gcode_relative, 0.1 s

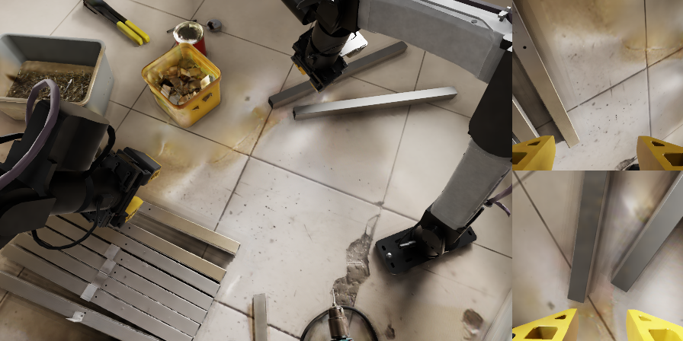R 375 -295 124, 22 -8 -97, -94 -29 -19, 27. L 236 74 170, 21 -44 -87, 46 -74 49, 48. Camera 0 -12 683, 36 -17 -92, -36 -93 3

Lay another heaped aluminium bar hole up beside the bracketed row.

T1 G91 G1 X11.0 Y-6.4 Z-8.9 A-3.6 B1.7 C-1.8 S47.0
T2 G91 G1 X0.0 Y0.0 Z0.0 A0.0 B0.0 C0.0 S49.0
